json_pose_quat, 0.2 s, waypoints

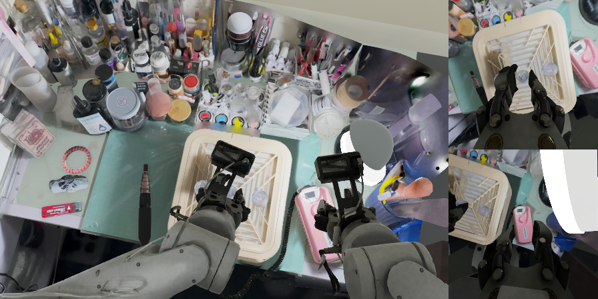R 399 -164 155, 54 16 -83, 28 -96 0, 37. L 408 21 102, 59 -11 -80, -25 -97 -6, 21. Camera 197 3 1027, 30 4 -95, 14 -99 0
{"right": {"position": [0.399, -0.164, 0.155], "rotation": [0.041, -0.947, -0.136, -0.289], "gripper": 0.037}, "left": {"position": [0.408, 0.021, 0.102], "rotation": [0.013, 0.940, -0.127, 0.317], "gripper": 0.021}}

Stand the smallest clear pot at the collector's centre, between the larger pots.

{"right": {"position": [0.399, -0.164, 0.156], "rotation": [0.041, -0.947, -0.137, -0.288]}, "left": {"position": [0.407, 0.020, 0.091], "rotation": [0.020, 0.937, -0.129, 0.323], "gripper": 0.005}}
